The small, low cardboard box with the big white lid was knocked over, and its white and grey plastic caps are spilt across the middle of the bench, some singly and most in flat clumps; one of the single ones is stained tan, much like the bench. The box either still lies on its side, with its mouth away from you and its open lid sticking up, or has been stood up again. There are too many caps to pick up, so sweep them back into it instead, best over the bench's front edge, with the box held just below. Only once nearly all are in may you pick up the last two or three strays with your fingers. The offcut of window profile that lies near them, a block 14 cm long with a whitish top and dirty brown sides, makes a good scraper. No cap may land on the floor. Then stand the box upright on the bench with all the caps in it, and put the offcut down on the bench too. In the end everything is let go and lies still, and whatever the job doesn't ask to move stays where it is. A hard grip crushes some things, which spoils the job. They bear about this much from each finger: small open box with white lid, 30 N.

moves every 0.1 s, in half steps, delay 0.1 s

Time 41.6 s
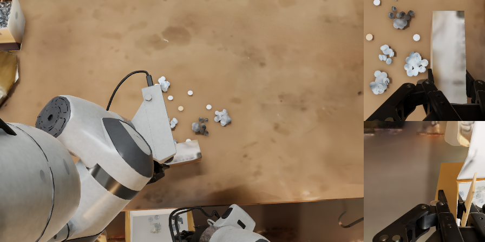C567 R503743274465591522406467488014e535612171 L490699311540591511521503402041e448552237

R547502499 L561508566492524497490
R541504498e512508488 L551506552492518497490
R543506496e512510486 L552510554492518497490
R545506495 L556510555492520499490
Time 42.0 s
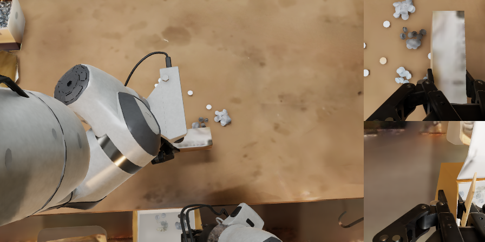C567 R507743275465591522406467490014e537613170 L497699322541591507508503400041e449556245

R551506496 L563510564492524499490
R543506496 L555508551492518499490
R545506497 L557512553492518499490
R545506497 L558512555492520501490
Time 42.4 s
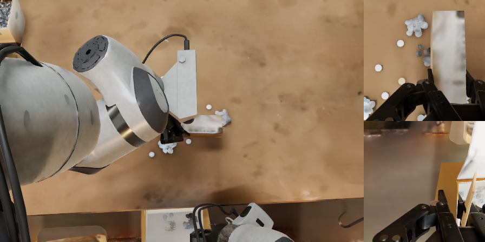C567 R512743275465591522406467490014e538614168 L503699330542591502498503400041e450559251

R551506496 L565512564492524501490
R543506494 L553510550492518501490
R531502495 L554512555492518501490
R519498493 L556514555491522503490
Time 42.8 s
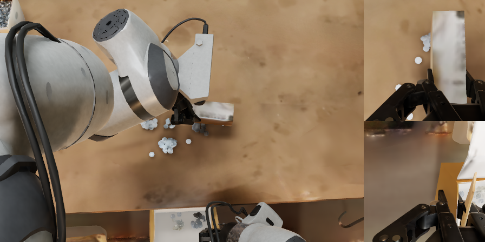C567 R518744275466591522406467490014e539615168 L511700340543590497486503401041e453566259

R513496492 L559512562491524503490
R509496491 L553512550491518503490
R509496493 L548514546493516503490
R509498493 L541514538493514503490
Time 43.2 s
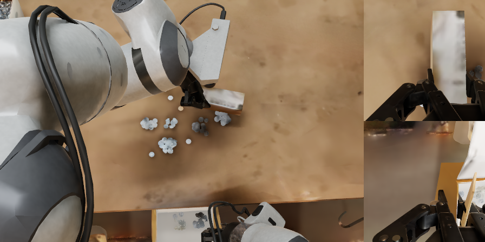C567 R518743275466591522406467490014e539616167 L518700349542590493476503403041e455572265

R509498493 L538512532491514503490
R509498493 L532510527491512503490
R507498493 L527510522493510505490
R507498493 L524510516493508505490
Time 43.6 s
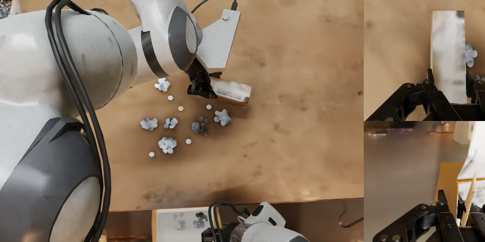C567 R518743276466591522406467489014e539615167 L521700354542590490470503405041e457576269

R505498491 L521510509493506505490
R503500490 L519508507493506505490
R503500490 L518508505493506505490
R501502492 L518508505491506505490
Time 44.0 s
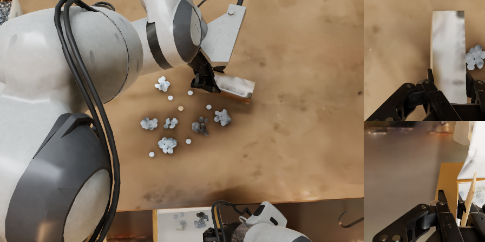C567 R519743275465591522406467487014e539615167 L524700358541590489466504406041e458580272

R501502496 L514508500491504505490
L511508496493502505490
L507510493493502505490
R501502504 L506508489493500505490
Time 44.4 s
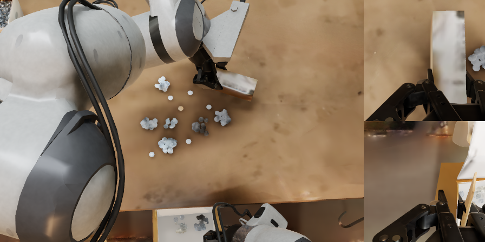C567 R519743274465591521406467488014e539614167 L525700360542590488465504406041e459582273

R501502506 L504508486493500505490
R501502506 L504506486493500505490
R499502504 L504506488493500505490
L503504492
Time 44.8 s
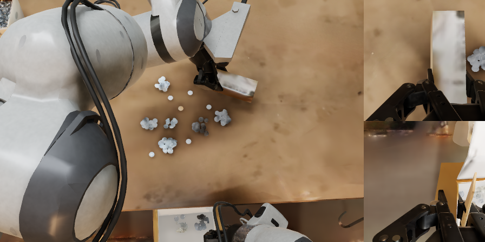C567 R519743274465591521406467488014e539614168 L525701359540590486464502407041e459582273

hold
hold
hold
hold
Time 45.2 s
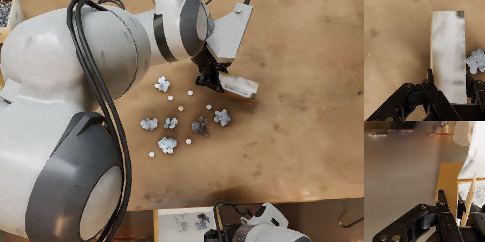C567 R519743274465591522406467488014e539614168 L526702358539591485465499407041e460583273

hold
hold
hold
hold
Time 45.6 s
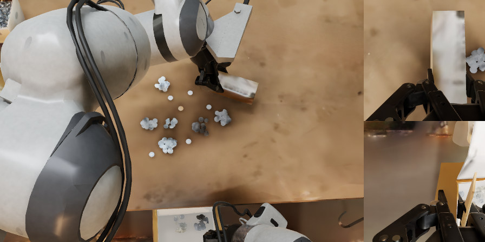C567 R519743274465591521406467488014e539614168 L526702358539591485465499406041e460583273

hold
L500514498
L500530498
L500540500
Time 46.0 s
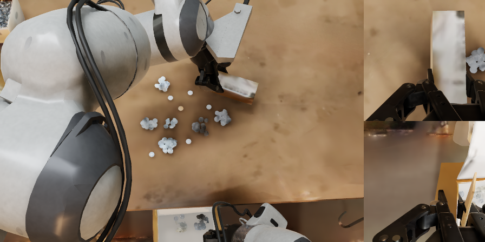C567 R519743274465591522406467488014e539614168 L526702358539591484465499406041e460584274

L502544502
L503534507
L504520511
L500510502507500497490
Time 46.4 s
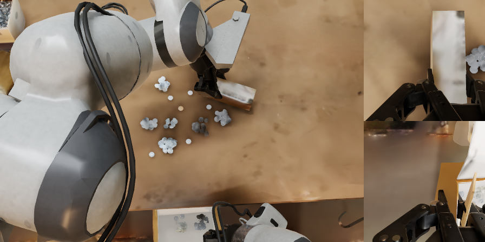C567 R519743274465591522406467488014e539614168 L525707357538591482465497406041e460586275

L497506491507500497490
L487504464507502497490
L477504436507502497490
L469498412507502497490
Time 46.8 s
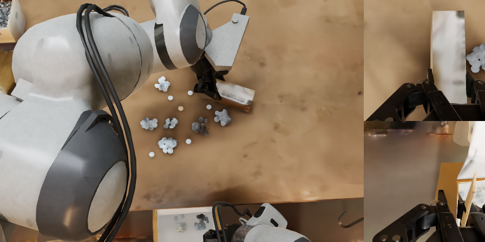C567 R519743274465591522406467488014e539614168 L525709356538591483465497406041e460585274

L463492395
L457490384
L451490381
L449490381
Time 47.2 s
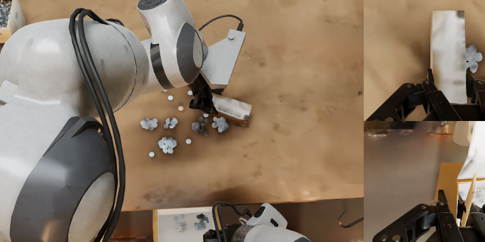C567 R519743274465591522406467488014e539614168 L521709344538591483464498407041e458578270

L449490383
L449490385
L449490385
L448490387
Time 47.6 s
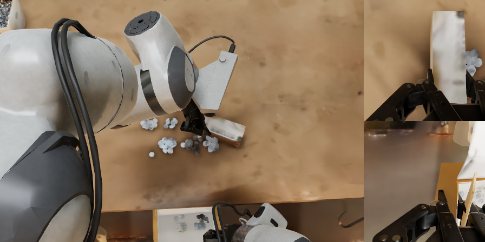C567 R519743274465591522406467488014e539614168 L516709330539590482464497407041e456570264

L449490393
L456490415506500499490
L461488425506496501490
L463488438506494499490
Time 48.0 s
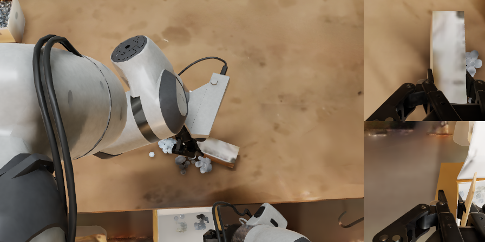C567 R519743274465591522406467488014e539614168 L512709319539590482464497407041e454565259

L468488445508494499490
L469488451508494499490
L474488460508496501490
L475488466508492501490
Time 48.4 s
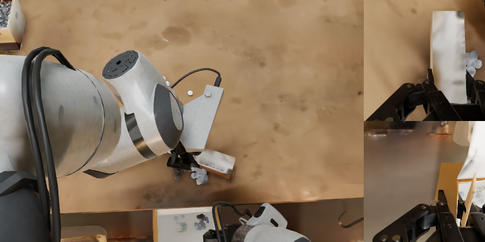C567 R519743274465591522406467488014e539614168 L510709313540590483467497406041e453563255

L476488470508488501490
L476490472508486499490
L476490470506484499490
L474488472506484501490
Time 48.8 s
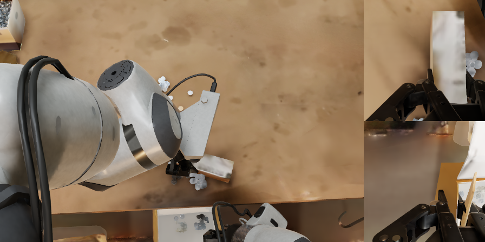C567 R519743274465591522406467488014e539614168 L509709310541590485472497404041e452561253

L475488476508488501490
L479488481508492501490
L480488485508496501490
L481490489508498501490
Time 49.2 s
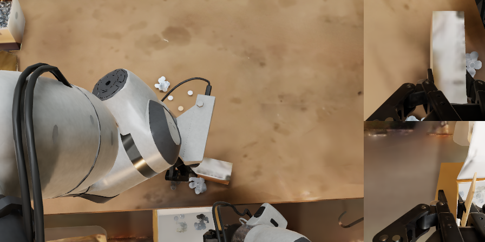C567 R519743274465591522406467488014e539614168 L508709308542590487477497403041e452560252

L481490491508500501490
L483490491508500501490
L485490492506500501490
L489492492
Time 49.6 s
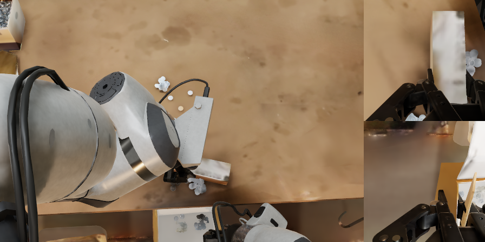C567 R519743274465591522406467488014e539614168 L506709307541590490478499403041e451559250

L495494495
hold
hold
L504502503
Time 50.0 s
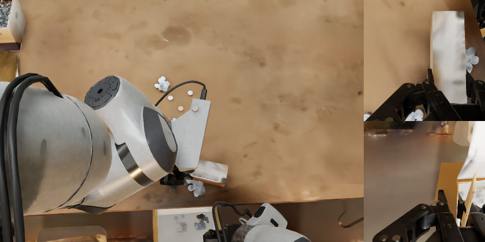C567 R519743274465591522406467488014e539614168 L505708306541591491478500403041e451558249

L503504505
L503504505
L503504505
L503504505
L503504505
L503504505
L503504505
L503504505
L502504502
L502502502
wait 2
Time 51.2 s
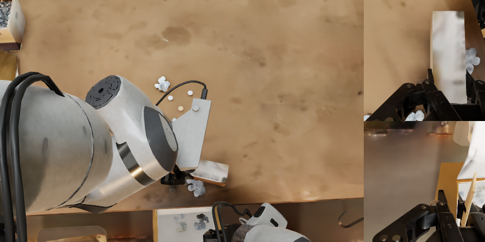C567 R519743275465591522406467488014e539614168 L506708307541591490478500403041e451558249

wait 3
L497498493500496500490
L496496489500492502490
L492496474500482502490
L488496460500474502490
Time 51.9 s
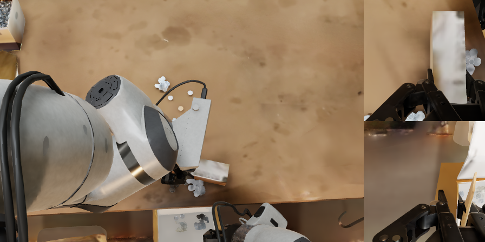C567 R519743275465591522406467488014e539614168 L506708307542590491480500402041e451558249

L485496439500476502490
L483492423502484502490
L480488416504492503490
L479484414
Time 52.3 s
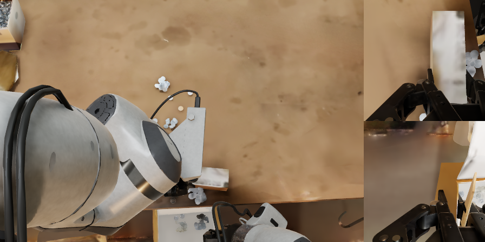C567 R519743275465591522406467488014e539614168 L506709299543590495491498400041e452557247

L477484412
L479484414
L479472448
L482458485
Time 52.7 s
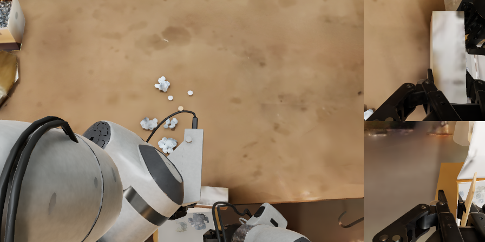C567 R519743275465591522406467488014e539614168 L505709288543590494491498400041e451554241

L477448529504498503490
L473444557502496502490
L469444570500492500490
L478458553498494500490
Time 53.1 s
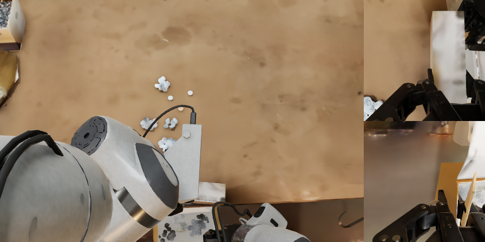C567 R519743274465591522406467488014e539614168 L502704294541591497492501400041e450553238

L470472552498488498490
L462484551496484499490
L451490559496478499490
L461492547496484499490
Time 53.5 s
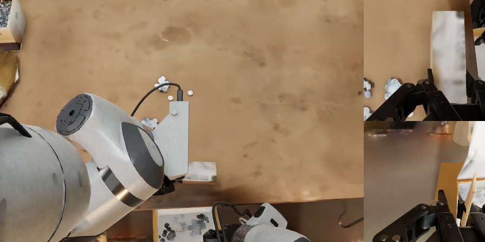C567 R519743274465591522406467488014e539614168 L497701304541591501498502400041e448552238

L458496552496482497490
L457500556494482497490
L451500568494478497490
L462502553494482497490
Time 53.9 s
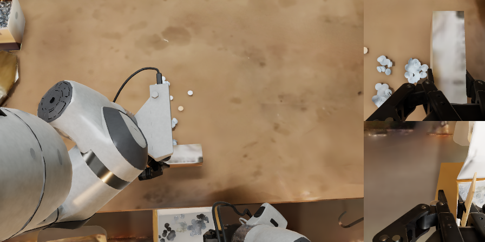C567 R519743274465591522406467488014e539614168 L489700314541591506509502400041e446553240

L461502557494482497490
L461504559494482499490
L453502568494478499490
L463502555494484499490
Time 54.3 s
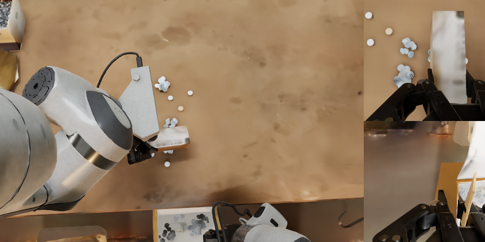C567 R519743274465591522406467488014e539614168 L483700322541591509517502401041e444554244

L461504557496482497490
L459504560496480497490
L454504566496480497490
L461504555496482497490
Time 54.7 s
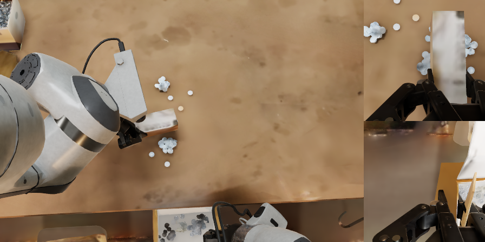C567 R519743274465591522406467488014e539614168 L476700331540591513526502404041e442556247

L466504550494484499490
L473504543494486499490
L478502537494488497490
L481502534496490497490
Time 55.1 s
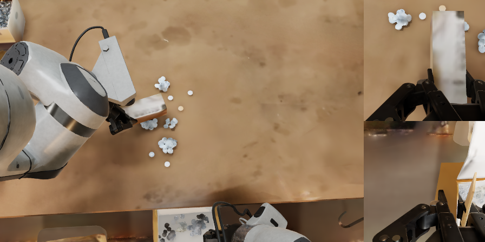C567 R519743275465591522406467488014e539614168 L470701339538591516534502406041e441558251

L482502526496492497490
L485502520494494497490
L487502516494494499490
L490502515494494499490
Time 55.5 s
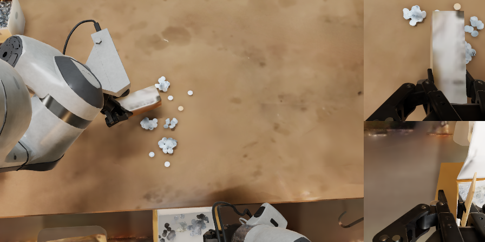C567 R519743275465591522406467488014e539614168 L467701343538591518538502408041e440559253

L490502515496494499490
L492502513496494497490
L495502509
L497502506
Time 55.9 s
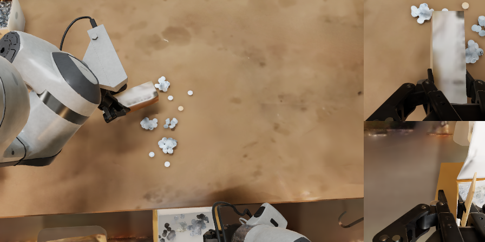C567 R519743275465591522406467488014e539614168 L465701345538591518540502409041e440560254

hold
hold
hold
hold
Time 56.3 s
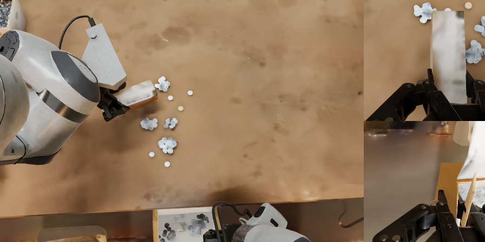C567 R519743275465591522406467488014e539614168 L465701346538591519541501409041e440560255

hold
hold
hold
hold
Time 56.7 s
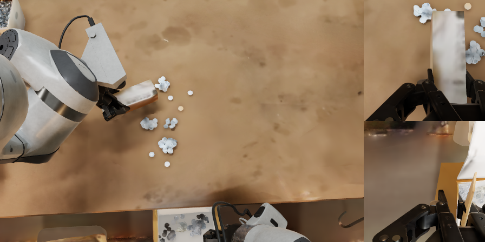C567 R519743275465591522406467488014e539614168 L465701346538591518542500409041e440560255

hold
L499516496500492500490
L497532491500484498490
L497542491502486500490
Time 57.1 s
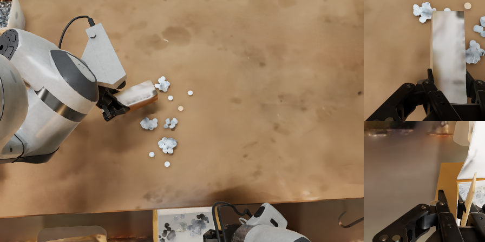C567 R519743275465591522406467488014e539614168 L465702346539591517543499410041e440561255

L497546493504490501490
L499534496504496503490
L498520500
L505508495506498503490
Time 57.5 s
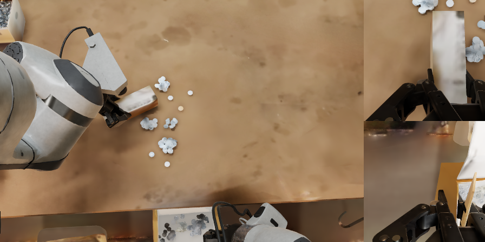C567 R519743275465591522406467488014e539614168 L465707344539591517547497412041e440563258

L510502487508500503490
L524500461508500503490
L532502434506500503490
L537500413505500505490
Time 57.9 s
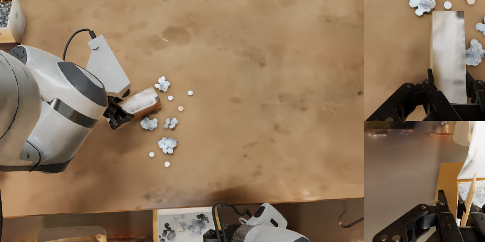C567 R519743274465591522406467488014e539614168 L468709342539590518548497412041e441563258

L538494398505500505490
L536490392505502505490
L533490388505502507490
L529490387505502507490
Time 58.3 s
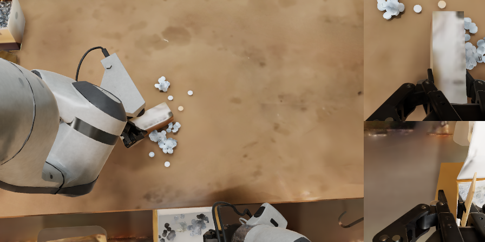C567 R519743274465591522406467488014e539614168 L476709332540589519548497412041e442561256

L527490389505502509490
L513490415505502509490
L510490421505508509490
L509488429505514509490
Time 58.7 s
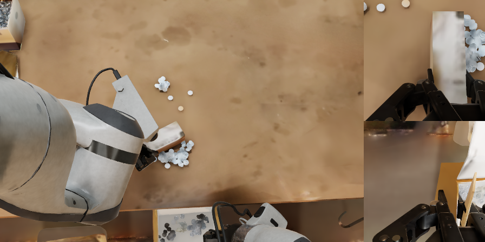C567 R519743274465591522406467488014e539614168 L482709320541589519548496412041e444558251

L508488430505516509490
L502488444505512509490
L502488448505508507490
L499488451505504507490
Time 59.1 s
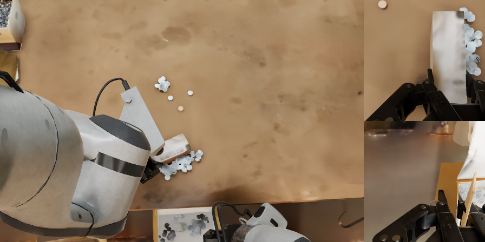C567 R519743274465591522406467488014e539614168 L485709313541590516543497410041e445557249

L499488453505504507490
L499488455505502507490
L496488457505502507490
L494488459505502507490
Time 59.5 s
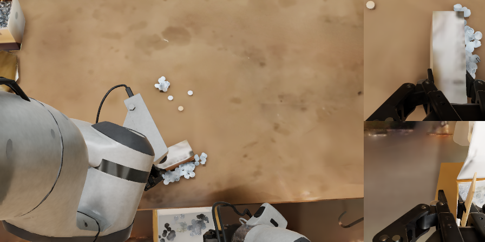C567 R519743274465591522406467488014e539614168 L487709309542589516542497409041e446556247

L494488461505502509490
L494488461505502509490
L491490466505502509490
L488490472505502509490
